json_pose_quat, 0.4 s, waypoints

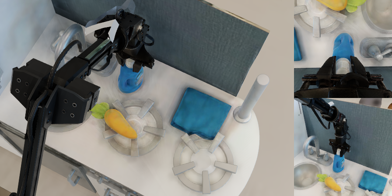R 391 1 111, -1 2 -100, 6 100 2, 24. Camera 38 -194 973, 32 14 -94, 41 -91 0
{"arm": {"position": [0.391, 0.001, 0.111], "rotation": [0.007, -0.030, -0.999, -0.011], "gripper": 0.024}}

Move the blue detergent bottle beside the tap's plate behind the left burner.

{"arm": {"position": [0.393, 0.002, 0.105], "rotation": [0.009, -0.022, -1.000, -0.002], "gripper": 0.000}}
